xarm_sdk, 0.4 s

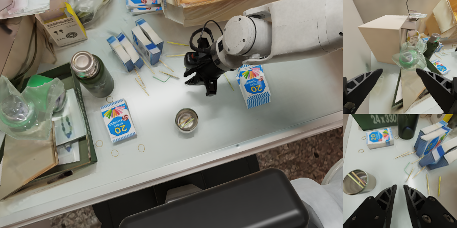R 328 -111 57, 6 50 -86, 98 -19 -4, 19. L 250 416 229, 75 -29 -59, -37 -93 0, 82. Camera 110 13 890, 17 -6 -98, -32 -95 0
right.set_servo_cartesian([327.9, -111.1, 57.5, -177.7, -30.1, 78.1])
right.set_gripper_position(196)
left.set_servo_cartesian([250.5, 416.4, 229.2, -179.6, -53.5, -21.8])
left.set_gripper_position(850)

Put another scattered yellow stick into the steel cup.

right.set_servo_cartesian([366.1, -147.7, 20.9, -179.8, -18.1, 64.8])
right.set_gripper_position(204)
